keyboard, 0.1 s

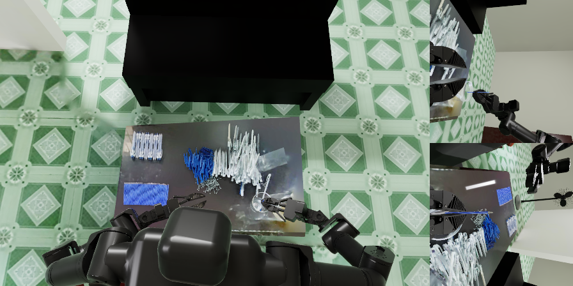R 224 1287 140, -87 39 31, 34 2 94, 2. L -38 1219 145, 94 3 33, 33 0 -95, 17. Camera 1467, 1 95 30, 100 -1 0

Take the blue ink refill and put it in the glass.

R> a1 f3 x2 L> a1 s1
